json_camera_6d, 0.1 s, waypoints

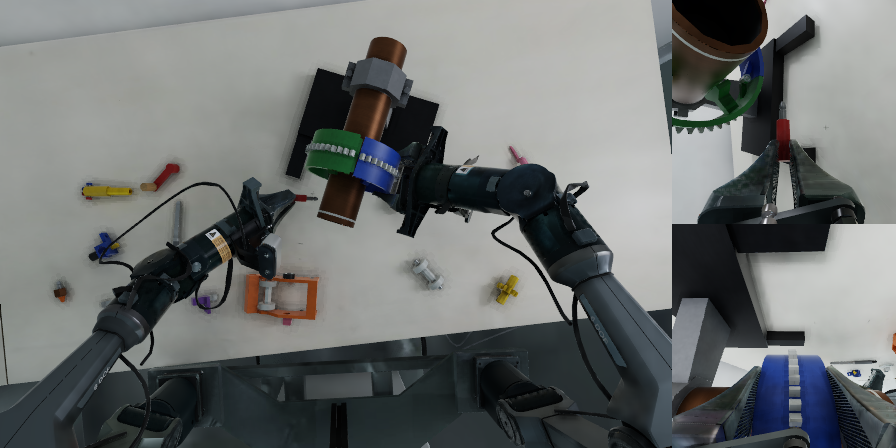R 84 -75 556, -62 -20 76, -31 95 -1, 56. L -85 -41 589, 66 -51 55, -13 64 75, 11. Camera 696, -1 -2 -100
{"right": {"position": [0.084, -0.075, 0.556], "rotation": [0.722, 0.240, 0.649, -0.309, 0.951, -0.008], "gripper": 0.056}, "left": {"position": [-0.085, -0.041, 0.589], "rotation": [0.738, 0.571, -0.358, -0.132, 0.643, 0.754], "gripper": 0.011}}

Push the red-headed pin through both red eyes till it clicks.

{"right": {"position": [0.094, -0.075, 0.561], "rotation": [0.716, 0.248, 0.653, -0.308, 0.951, -0.023], "gripper": 0.014}, "left": {"position": [-0.085, -0.041, 0.590], "rotation": [0.738, 0.574, -0.354, -0.136, 0.641, 0.755], "gripper": 0.000}}
